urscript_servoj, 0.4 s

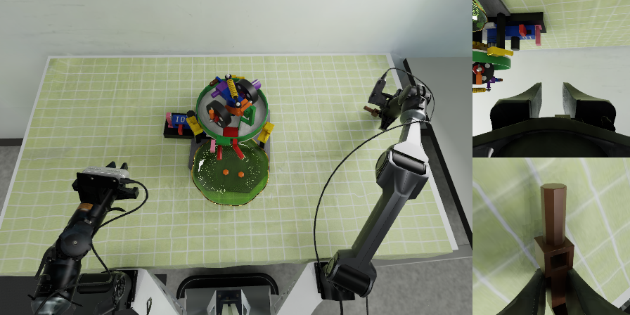R joints -28 145 -128 2 54 -89, 522 -570 34, 33 -17 -93, 81 -46 38, 14. L joints 1 42 -22 -51 12 53, 266 260 218, 89 -15 -42, 16 99 0, 23. Camera -3 1 868, 41 -4 -91, -4 -100 3
servoj([-0.4826, 2.5300, -2.2301, 0.0397, 0.9456, -1.5575]) # right
rq_move(219) # right
servoj([0.0172, 0.7356, -0.3887, -0.8977, 0.2065, 0.9310]) # left
rq_move(198) # left

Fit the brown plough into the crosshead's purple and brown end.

servoj([-0.4808, 2.5043, -2.2305, 0.0368, 0.9399, -1.5545]) # right
rq_move(255) # right
rq_move(197) # left
